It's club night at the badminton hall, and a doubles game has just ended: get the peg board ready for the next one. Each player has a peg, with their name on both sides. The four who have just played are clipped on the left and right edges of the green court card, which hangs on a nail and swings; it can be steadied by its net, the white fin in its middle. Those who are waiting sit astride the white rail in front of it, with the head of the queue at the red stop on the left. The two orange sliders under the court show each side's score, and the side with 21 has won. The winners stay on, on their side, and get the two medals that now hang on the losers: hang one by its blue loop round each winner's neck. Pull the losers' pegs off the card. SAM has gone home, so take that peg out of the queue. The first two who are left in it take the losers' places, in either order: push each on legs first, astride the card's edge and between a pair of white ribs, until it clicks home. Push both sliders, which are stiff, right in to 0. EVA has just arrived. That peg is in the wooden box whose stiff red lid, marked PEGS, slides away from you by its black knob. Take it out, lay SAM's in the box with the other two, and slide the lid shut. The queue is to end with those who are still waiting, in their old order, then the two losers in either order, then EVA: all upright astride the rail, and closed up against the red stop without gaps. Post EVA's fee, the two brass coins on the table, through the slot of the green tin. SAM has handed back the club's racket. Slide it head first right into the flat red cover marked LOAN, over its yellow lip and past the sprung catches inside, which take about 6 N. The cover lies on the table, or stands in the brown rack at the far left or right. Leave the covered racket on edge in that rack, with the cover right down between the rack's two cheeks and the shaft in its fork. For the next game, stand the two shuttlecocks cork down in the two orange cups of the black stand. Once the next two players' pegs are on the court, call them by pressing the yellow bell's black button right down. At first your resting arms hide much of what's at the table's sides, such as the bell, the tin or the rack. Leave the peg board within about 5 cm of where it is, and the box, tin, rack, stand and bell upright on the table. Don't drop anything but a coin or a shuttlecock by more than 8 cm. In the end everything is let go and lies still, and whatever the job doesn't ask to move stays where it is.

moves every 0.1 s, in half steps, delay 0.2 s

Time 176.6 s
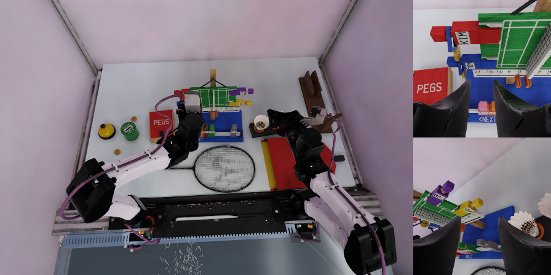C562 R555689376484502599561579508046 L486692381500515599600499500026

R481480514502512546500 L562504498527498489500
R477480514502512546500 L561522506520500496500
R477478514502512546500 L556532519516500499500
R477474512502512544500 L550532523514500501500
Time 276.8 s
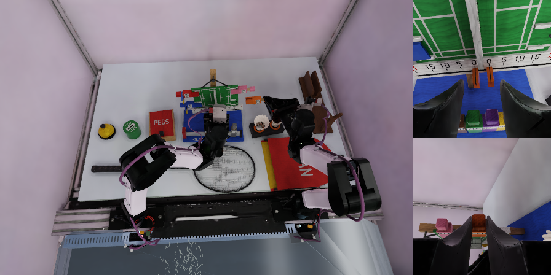C562 R555697395475508596518598497016 L505711389506510599600498494043

R478478496515488511490 L488418523520486478500
R471476493515488511490 L490414519522486478500
R471476493513488509490 L490412517522486478500
R471480493513490509490 L490412517522486478500
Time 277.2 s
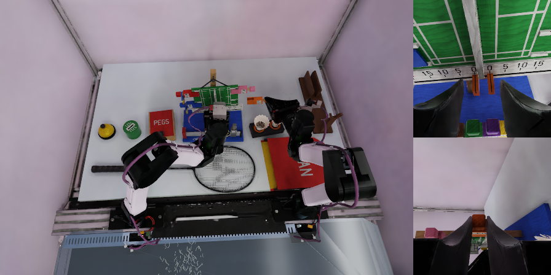C562 R555700397475507596514599496016 L505711390506510599600498494043

R469480491511490507490 L490412517522484478500
R471482493511490507490 L489418515520486478500
R475480492511492507490 L487430509518486480500
R481476494513492507490 L484448505515490485500
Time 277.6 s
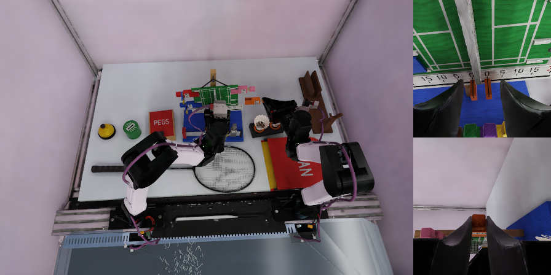C562 R552701397473508596512599495016 L506706392504506600600495496043

R485472491513492505490 L488460501511492487500
R487468491514492505490 L494468501507496489500
R487468489514492505490 L498480498503500494500
R487468489514492505490 L502492498
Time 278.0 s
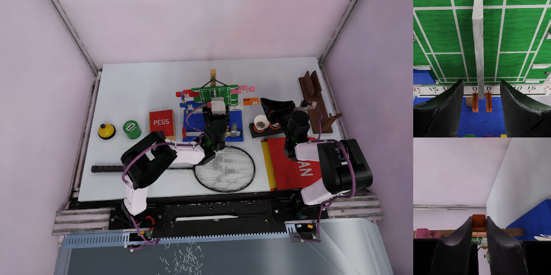C562 R552702397473508596512599495016 L504702393500501600600491500043

R487474491510492503490 L504504500
R489480493508494501490 L504510500
R489486493504494502490 L504512500
R491490495 L502512500
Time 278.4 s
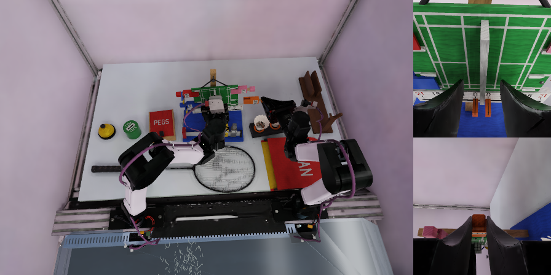C562 R551699397472503596510599500016 L504699393500499600599488500043

R496494496 L502512500
R498496496 L502512500
R500496498 L502512500
L504510500
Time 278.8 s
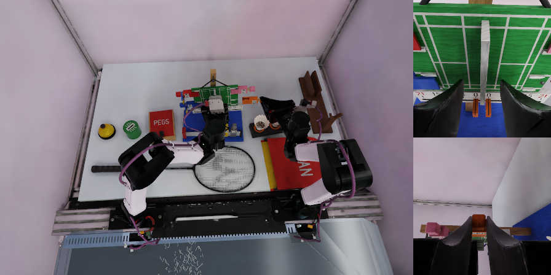C562 R550699396470502595510600501016 L504699393499499600599488500043

L502510498
R500504502 L502510498
R500506502 L502508498
R500506502 L500506500
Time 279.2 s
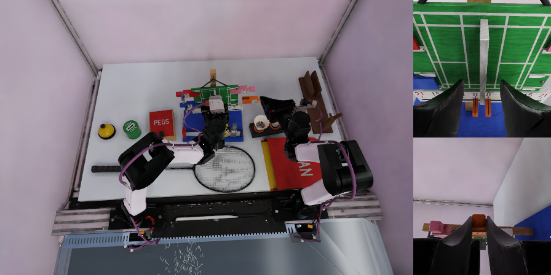C562 R550698396470501595510600502016 L504700393500500600599489500043

R500506502 L500506500
R502506502 L500506498
R502506502 L500504500
R500504502 L500504500
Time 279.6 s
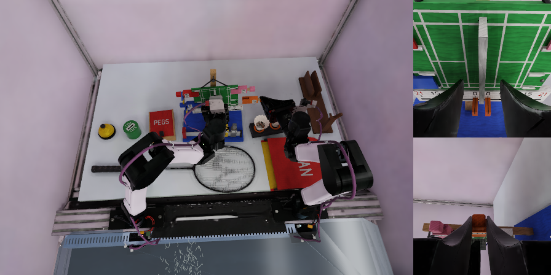C562 R550698396470501595510600502016 L504700393501500600599489499043

R502504502 L500504500
R502504502 L500504500
R500504502 L500504500
L500504500
L500504500
L500504500
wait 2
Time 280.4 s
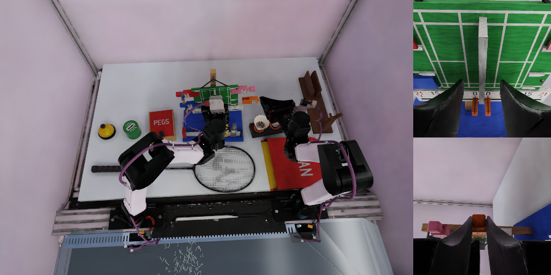C562 R550698396470502595510600501016 L504700393501500600599489499043

hold
R494500501 L500504500500498500460
R488500501 L500504498500498500460
R482500502 L500502500500498500468
R486500505 L500500498500500500495
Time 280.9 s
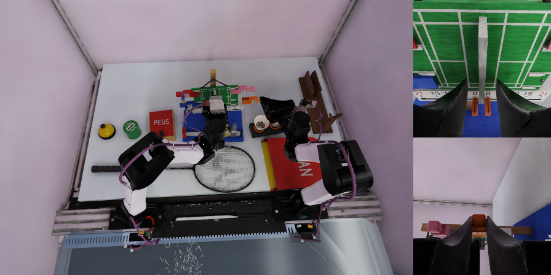C562 R549698396468502595510600501016 L504700393501500600599489499006

R495500509 L498500500500498500495
R503496510 L498500500500498500495
R505494510504506500490
R505490508504504500490
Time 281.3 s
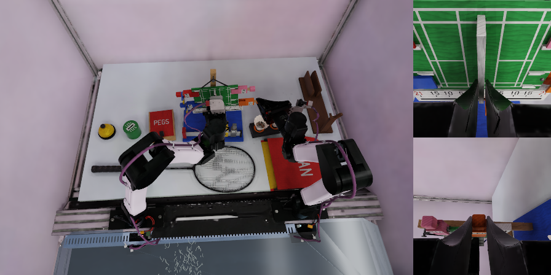C562 R547700395468503595510599500016 L505700393501500600599489499006

R505490508
R505490508
R505488508
R503490508
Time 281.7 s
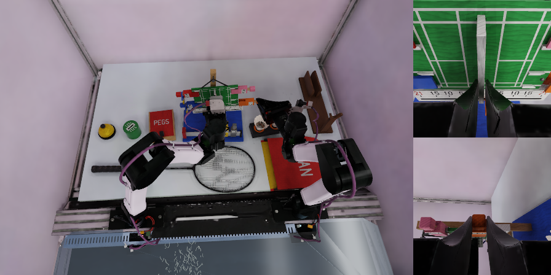C562 R547700396468504595510599500016 L505700393501500600599489499006

R503488506
R502492502
R502494500
R500494500
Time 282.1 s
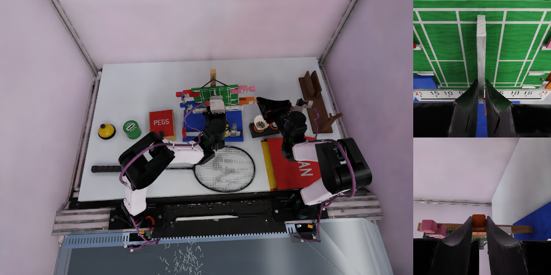C562 R547699396469503595510599500016 L505700393501500600599489499006

R500496500
hold
hold
hold
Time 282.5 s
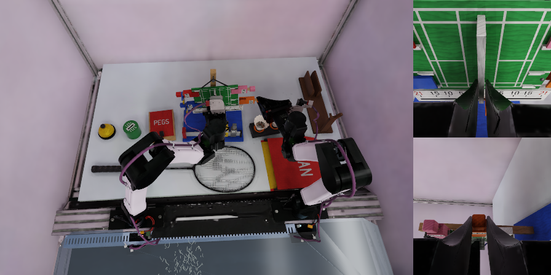C562 R547698396469502595510600501016 L505700393501500600599489499006

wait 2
R494500497
R487500495500496500490
R477500494500502500490
R469500495500508500490
R465502495500506500490
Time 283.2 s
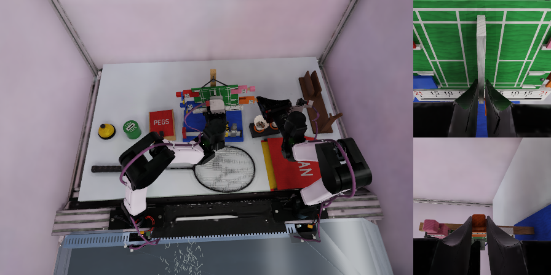C562 R546698396470502595510599501016 L505700393501500600599489499006

R474502496
R478502496
R476502496498496500490
R473504494498494500490
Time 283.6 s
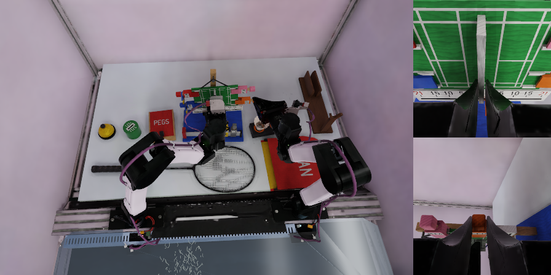C562 R543699396473502596511599501016 L504700393501500600599490499006

R469502493498490500490
R467504493498490500490
R471504493498490500490
R475504492498490500490
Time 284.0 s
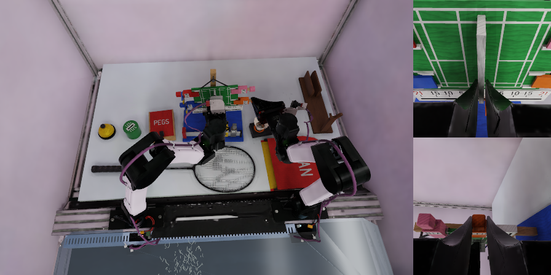C562 R541699396474502596511599501016 L504700393501500600599490499006

R479502492498490502490
R479502492498490502490
R479502492498490502490
R479502492498490502490
R481502492498490502490
R483502492498492502490
R483502492498492502490
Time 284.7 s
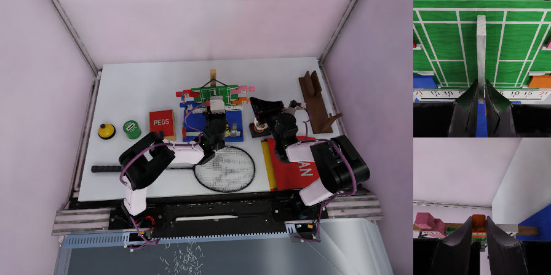C562 R540699396473502596511599501016 L504700393501500600599490499006

R485502491498492500490
R487502493498494500490
R487502493498494500490
R489502493498494500490
R489502493500494500490
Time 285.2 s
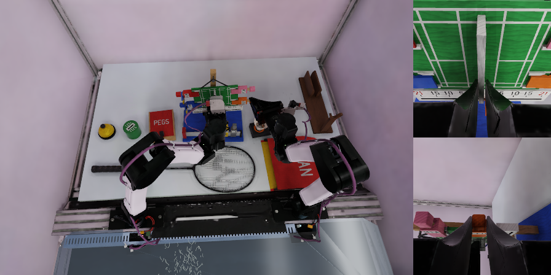C562 R540699396473502596511599501016 L504700393500500600599490500006

R489502493500494500490
R489500493500494500490
R489500495500494500490
R491500495
R493500495
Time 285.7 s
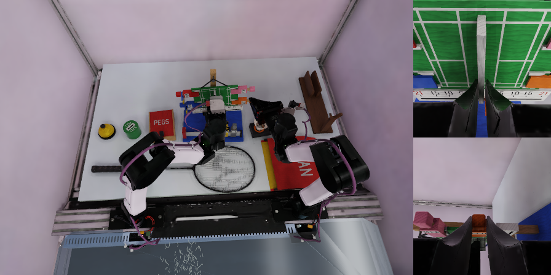C562 R540699396472503596510599500016 L504700393500500600599490500006

R493500495
R494500497
R494500497
R494500497
R494500497
R494500497
R494500497
R494500497
R494500497
R494500497500496500514 L502500500500502498540
R494500497500496500514 L502500500500502498540
R498498498502498500512 L502500500500502502540
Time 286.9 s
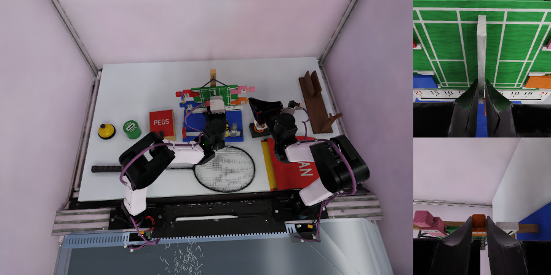C562 R537700394467503595511599500022 L504701393499501600599488501027

R527494514502514500500 L502496500503502506514
R540494522502522500500 L500494500503502506510
R540494522502522500500 L500494500503502506505
R538494521504520500500 L502494500503502506500
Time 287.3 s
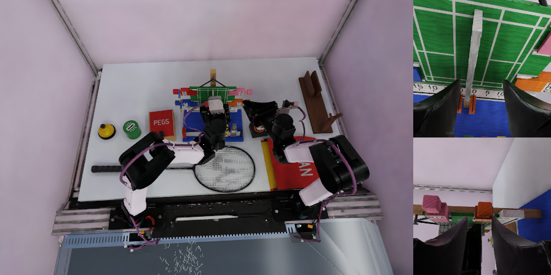C562 R533700392461504592511599500029 L504701393499501600599487501055

R534494519504520500500 L502494500
R532494517502518500500 L500494500
R525498514502516500500 L502494500
R519502510500512500500
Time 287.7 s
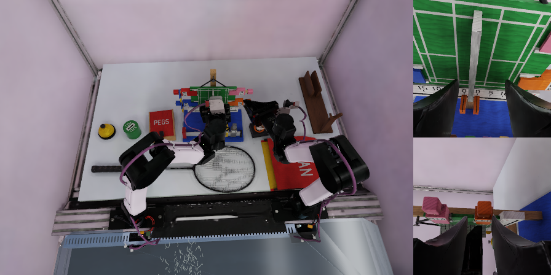C562 R535699393464502593510599502029 L504701393499501600599490501056

R524506482498510498500
R530512455496508498500
R526526437496502480500 L503502470
R520540434499498464500 L505504441
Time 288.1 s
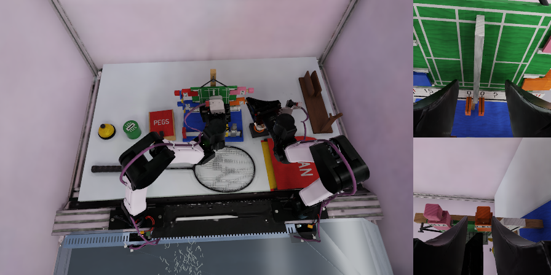C562 R539697391469500595510599503029 L504700393499500600599489501056

R505558449495496450500 L479522430487504507500
R496578458491494445500 L457528430477506512500
R489582469489492449500 L439516451475502510500
R487584467489492447500 L425516469469508509500
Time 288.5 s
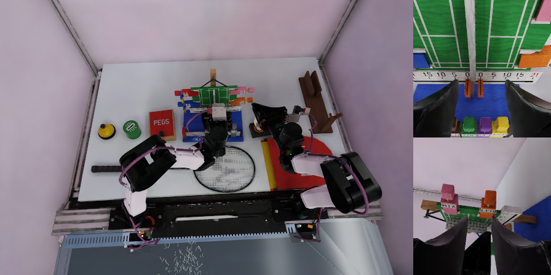C562 R542697385471498596522597508029 L504705384504505600600495496056

R483584465489490443500 L417536474459516514500
R483582463491490443500 L405552475451522517500
R487576463491490443500 L403550473449522515500
R491574467491492449500 L419546471453522510500
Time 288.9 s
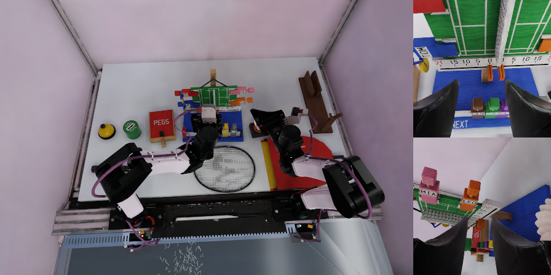C562 R541702382469504595544589510029 L490704381508520598600498492056

R491574467489492451500 L421550471455522512500
R491572469490492453500 L419554471455522514500
R491574467490492453500 L411552472453522514500
R495566470489494463500 L433542472463518513500
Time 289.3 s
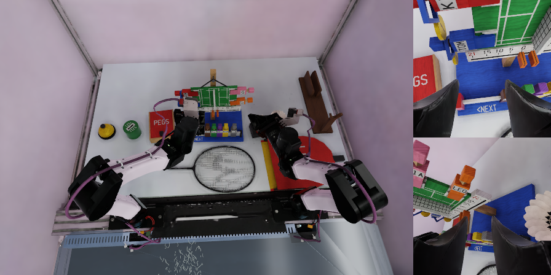C562 R540706380469509595560579513029 L477707381514537592599499485056

R495566470489494463500 L435536472465520513500
R495564470491494463500 L435532476465520515500
R493564469490492459500 L420526481465520515500
R495560470491492463500 L430512486473516511500
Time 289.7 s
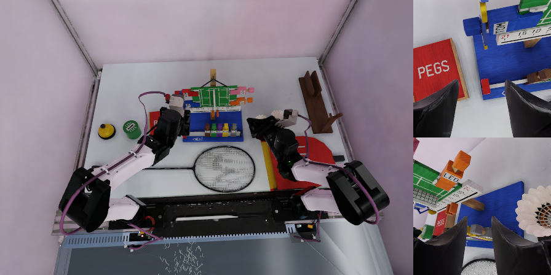C562 R539709378469511594569572514029 L467711379517550585598501480056

R495560470491492463500 L437498492477518508500
R495560470491494463500 L441492495477518508500
R493564467490492459500 L428490499475518508500
R495562470491494463500 L436492500477514508500
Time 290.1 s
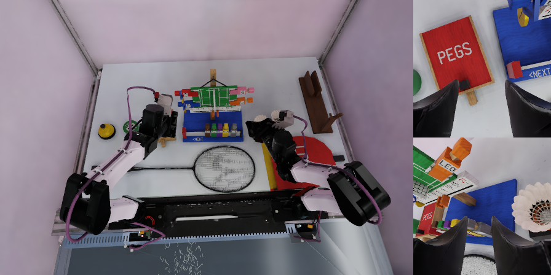C562 R538712376469514594578561516029 L452714379516563576597504476056

R499562470490494461500 L437506494473516509500
R499564470490494461500 L439514490469518509500
R497568468490492457500 L427514493465516507500
R497564470488494461500 L435508494472512507500
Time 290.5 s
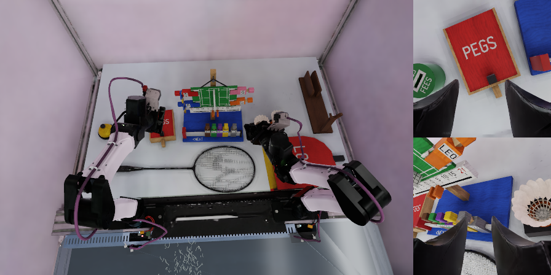C562 R537713375470516594584552518029 L442714380516570569596505473056

R499568472488494459500 L437506492470514507500
R499572472488494459500 L437510488469516507500
R497572472490494455500 L425506491464516505500
R498566474490494461500 L435506490470512505500
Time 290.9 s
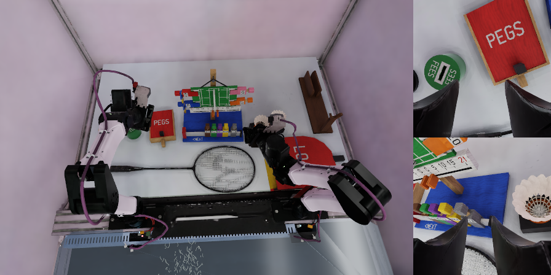C562 R536716373471519594589541520029 L430716382514579559595506469056

R498560474490494461500 L438508484468514503500
R498558476492494461500 L440508479466518503500
R496560474492494457500 L428506485462518502500
R496556476492494461500 L438506484468514501500
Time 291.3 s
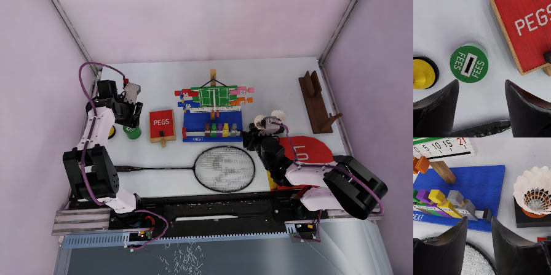C562 R534721371472523593594526521029 L416717384513587547593506465056

R492550477493492465500 L437508476466512501500
R488546479493492467500 L441506473464514501500
R482548478493488465500 L428502481462514504500
R482544480493490469500 L436504478466510503500
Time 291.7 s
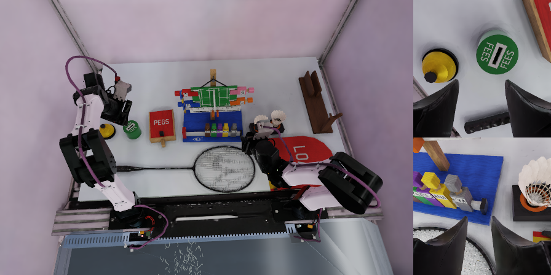C562 R534725369473527593596516523029 L405718385512592536592504461056

R487536491494492474500 L434508480470508505500
R492530501496496482500 L440506485474506504500
R493526509497496486500 L440500500480504506500
R491524511497496488500 L442502501482502506500
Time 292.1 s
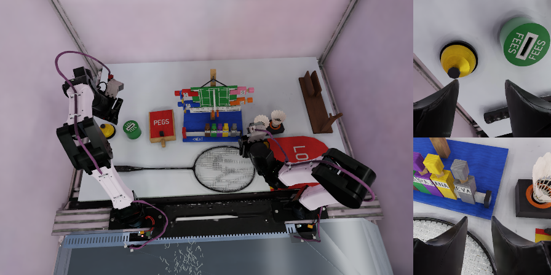C562 R531729368473531591596506526029 L393719388510596526590502457056

R491514507497496492500 L459502490482500504500
R489512509497496494500 L476510480482500502500
R493516509497496494500 L488516477484500499500
R493520509495496492500 L492522475484500499500
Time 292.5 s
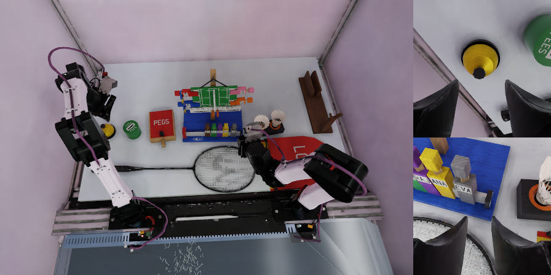C562 R530730370474531591596504527029 L386721391508597523590503456056

R492522505495496492500 L490522477486500499500
R490518503495496492500 L490522477486500499500
R490518503495494492500 L490520479488498499500
R492520503495496492500 L490520481488498499500
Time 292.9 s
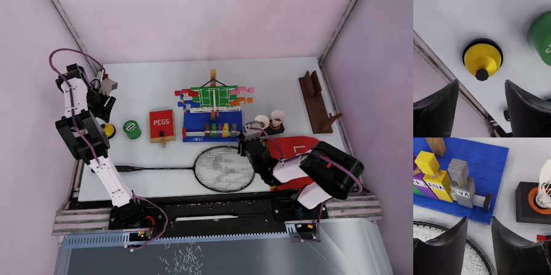C562 R530731371475531592597502526029 L385724390508598520589502455056

R494520503495496492500 L490520483490498499500
R494518501493496495500 L490518483490498499500
R494516499495496494500 L493512485492498499500
R494514497495494494500 L494508482492498499500
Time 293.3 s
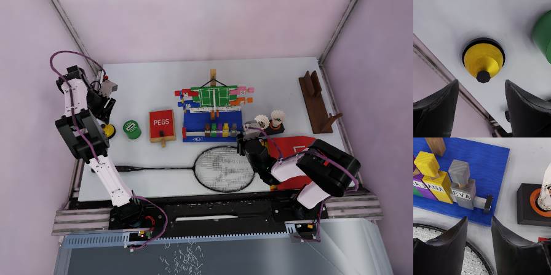C562 R530732372475532592597501526029 L384726390508598519589501455056

R494516497493494495500 L497506484492498499500
R495516494493494495500 L499504484492498499500
R495516494493496495500 L499506484492498499500
R497516494493496495500 L499504484492498499500
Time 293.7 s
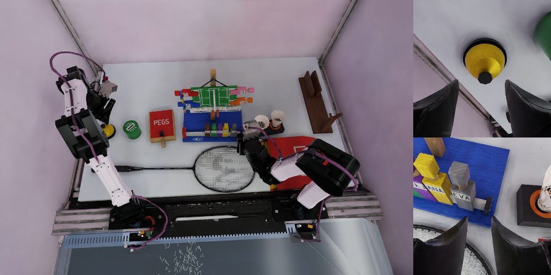C562 R529732372475531592596502526029 L384726390508598519589501455056

R499516494495498494500 L499500484494498499500
R499512494 L501498488
R502506496 L501496492
L504496498
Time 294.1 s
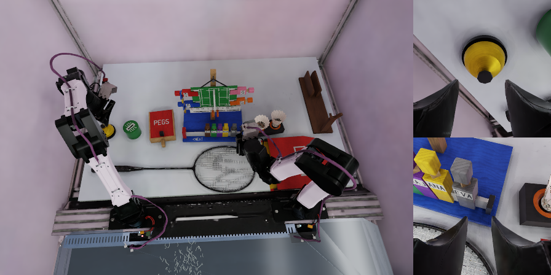C562 R529733372474534591596500527029 L383727388508598516590500456056

L502496500
L502496502
L500496504
L500496504
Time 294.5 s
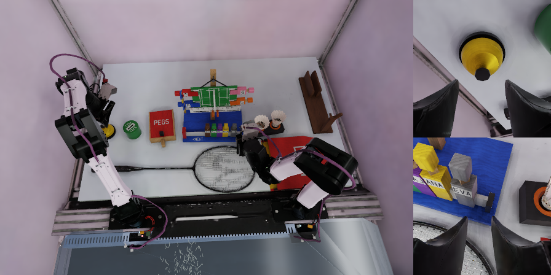C562 R529734372474534590596500527029 L383727387509599515590499456056

L500496504
L500496504
L500496504
L500496504
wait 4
R502498500500500500472 L500498500500500500460
R502498500500500500472 L500498500500500500460
R500500500500500500482 L500500500500500500460
L500500500500500500482
